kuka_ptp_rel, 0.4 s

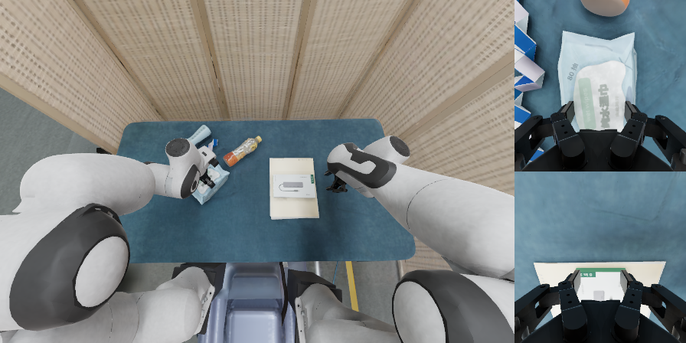R joints 3 10 -8 -139 26 143 12, 476 -261 97, -3 25 -97, -99 -11 0, 55. L joints 13 11 -8 -150 9 162 -13, 432 281 49, 1 2 -100, -57 -82 -2, 67. Camera 199 10 870, 34 5 -94, 12 -99 0

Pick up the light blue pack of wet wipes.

L: PTP_REL {A1 -8.25, A2 -4.72, A3 7.12, A4 -5.51, A5 13.06, A6 1.07, A7 -28.84}
L: GRIP(27.4)
